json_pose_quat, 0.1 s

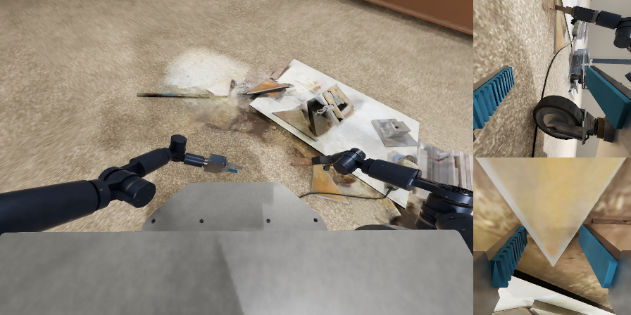R 534 -512 16, 31 1 -95, -3 100 0, 46. L 441 -13 141, -9 -94 -34, -9 -33 94, 62. Base. Camera 153 -2 879, 44 -1 -90, -1 -100 1
{"right": {"position": [0.534, -0.512, 0.016], "rotation": [0.154, -0.014, 0.988, 0.001], "gripper": 0.046}, "left": {"position": [0.441, -0.013, 0.141], "rotation": [0.574, 0.817, -0.063, -0.009], "gripper": 0.062}, "base": [0.000, 0.000, 0.000]}

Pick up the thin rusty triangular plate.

{"right": {"position": [0.526, -0.513, 0.017], "rotation": [0.155, -0.010, 0.988, 0.001], "gripper": 0.000}, "left": {"rotation": [0.573, 0.817, -0.063, -0.009], "gripper": 0.061}}
